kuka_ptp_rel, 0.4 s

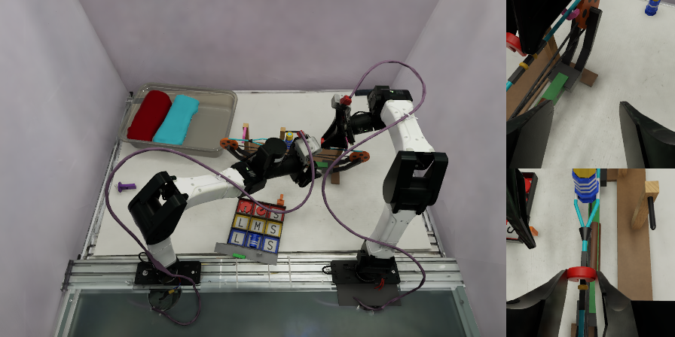R joints -4 109 98 -80 -65 -84, 362 -191 205, 7 90 -43, 99 -12 -10, 25. L joints -55 101 67 19 14 4, 279 -148 191, 35 -90 -25, -93 -36 0, 59. Camera -172 23 944, 51 2 -86, 0 -100 -2

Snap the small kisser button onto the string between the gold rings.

R: PTP_REL {A1 -1.00, A2 -0.22, A3 -3.38, A4 1.46, A5 -2.85, A6 -1.77}
R: GRIP(0.0)
L: GRIP(60.4)
